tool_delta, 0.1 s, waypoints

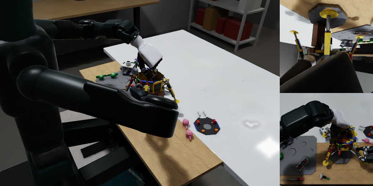R 23 591 801, 20 51 84, -98 6 19, 11, tips -31 66 212, -23 95 206, -28 67 143, -46 80 131, -69 90 130. L 44 562 898, 9 98 -19, 94 -15 -31, 2, tips 10 83 215, 3 108 212, 16 74 153, 34 84 140, 58 94 142. Camera 747, 0 58 81, 100 1 0

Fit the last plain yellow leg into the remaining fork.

R507501503500483504489t500500500i500500500m500500500 L498498506502500500498t500500500i500500500
